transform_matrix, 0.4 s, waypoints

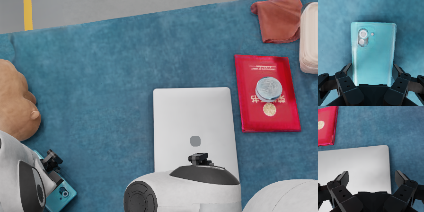R 247 -120 72, 14 -48 -86, -96 13 -23, 85. L 327 279 24, -1 0 -100, -61 79 0, 71. Camera 148 17 905, 35 -6 -94, -16 -99 0
right matrix: -0.224 -0.965 0.137 0.247 -0.865 0.132 -0.484 -0.120 0.449 -0.227 -0.864 0.072; gripper: 0.085
left matrix: -0.792 -0.610 -0.007 0.327 -0.610 0.792 -0.004 0.279 0.009 0.001 -1.000 0.024; gripper: 0.071

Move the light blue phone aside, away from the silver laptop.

right matrix: -0.224 -0.965 0.138 0.246 -0.865 0.132 -0.484 -0.120 0.448 -0.228 -0.864 0.072
left matrix: -0.792 -0.611 -0.005 0.326 -0.611 0.792 0.004 0.279 0.002 0.006 -1.000 0.011; gripper: 0.037
